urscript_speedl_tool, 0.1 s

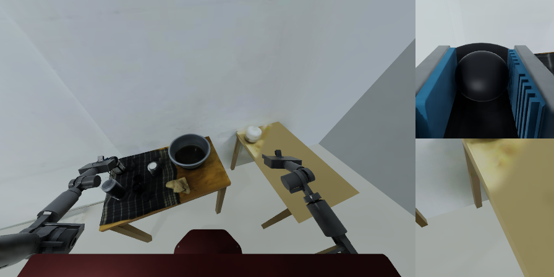R 375 649 465, 1 66 75, 100 1 -2, 74. L -644 727 499, -19 54 82, 97 0 23, 26. Base. Camera 897, 0 73 69, 100 0 0

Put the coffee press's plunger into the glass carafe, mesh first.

speedl(in_tool([0.000, 0.000, 0.000, 0.00, 0.00, 0.00]), a=5) # right
rq_move(0) # right
speedl(in_tool([0.021, 0.011, -0.001, -0.01, 0.03, 0.02]), a=5) # left
rq_move(109) # left
set_base([0.000, 0.000, 0.00])
